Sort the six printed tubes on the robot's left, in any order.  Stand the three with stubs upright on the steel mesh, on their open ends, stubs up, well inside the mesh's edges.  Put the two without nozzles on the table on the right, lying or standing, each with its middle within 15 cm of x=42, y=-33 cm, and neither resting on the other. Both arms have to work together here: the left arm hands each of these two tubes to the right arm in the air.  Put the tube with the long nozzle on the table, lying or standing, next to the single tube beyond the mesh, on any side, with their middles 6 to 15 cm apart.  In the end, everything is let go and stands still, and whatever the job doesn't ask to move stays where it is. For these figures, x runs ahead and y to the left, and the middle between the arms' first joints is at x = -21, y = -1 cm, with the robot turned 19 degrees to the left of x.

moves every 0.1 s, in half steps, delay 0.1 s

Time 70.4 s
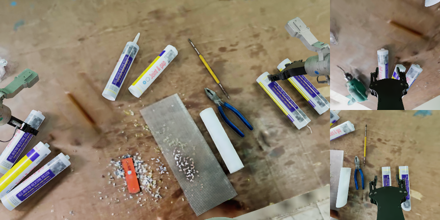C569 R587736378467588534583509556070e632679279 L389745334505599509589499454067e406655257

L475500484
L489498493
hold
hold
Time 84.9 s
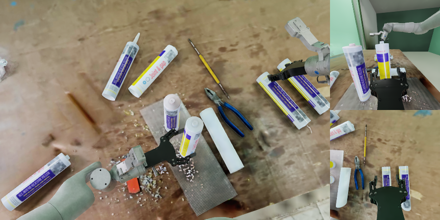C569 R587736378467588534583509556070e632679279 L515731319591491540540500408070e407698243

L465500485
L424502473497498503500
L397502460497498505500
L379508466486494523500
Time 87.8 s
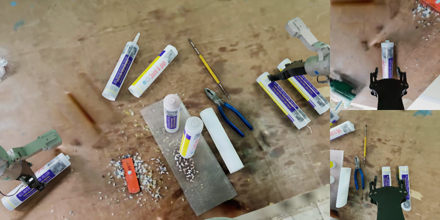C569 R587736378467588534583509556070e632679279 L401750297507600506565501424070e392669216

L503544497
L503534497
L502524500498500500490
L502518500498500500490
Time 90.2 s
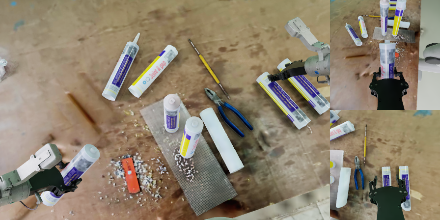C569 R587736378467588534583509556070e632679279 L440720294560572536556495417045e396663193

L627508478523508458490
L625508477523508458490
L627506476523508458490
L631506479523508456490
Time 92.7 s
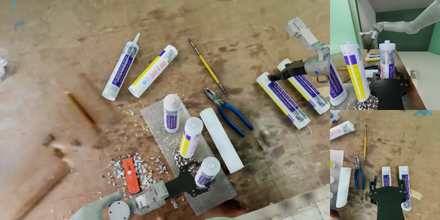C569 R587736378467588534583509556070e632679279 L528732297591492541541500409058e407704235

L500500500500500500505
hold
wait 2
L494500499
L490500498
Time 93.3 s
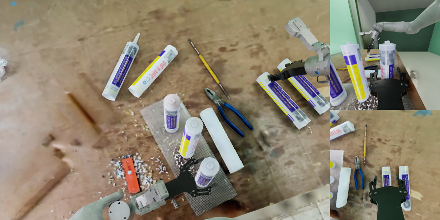C569 R587736378467588534583509556070e632679279 L528731297591492541541500409070e406703234

L459500484
L432498469
L403492460
L392482453
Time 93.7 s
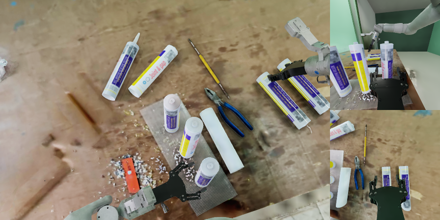C569 R587736378467588534583509556070e632679279 L521731294591491540541500409070e403700230

L415478467
L445474480
L476480490
L492494498
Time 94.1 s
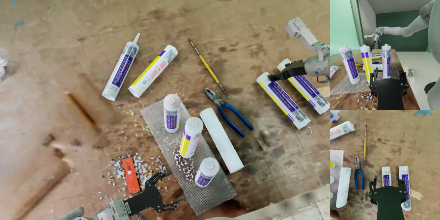C569 R587736378467588534583509556070e632679279 L504726287591492541541500409070e396688218

hold
hold
hold
hold
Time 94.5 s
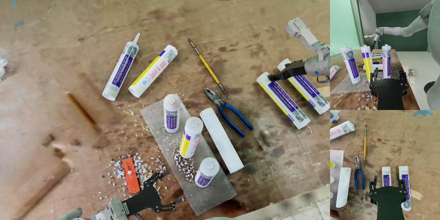C569 R587736378467588534583509556070e632679279 L504726286591492541541500409070e396687217

hold
hold
hold
hold
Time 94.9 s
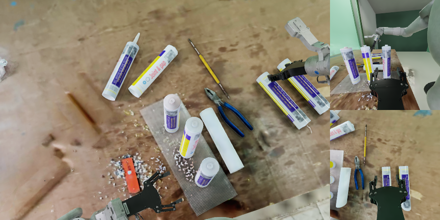C569 R587736378467588534583509556070e632679279 L504726286591492541541500409070e396687217

hold
hold
hold
hold
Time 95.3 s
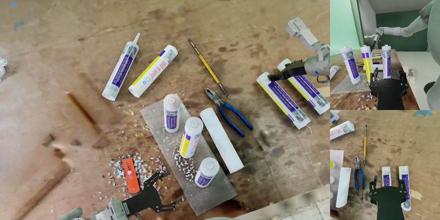C569 R587736378467588534583509556070e632679279 L504726286591492541541500409070e396687217

done
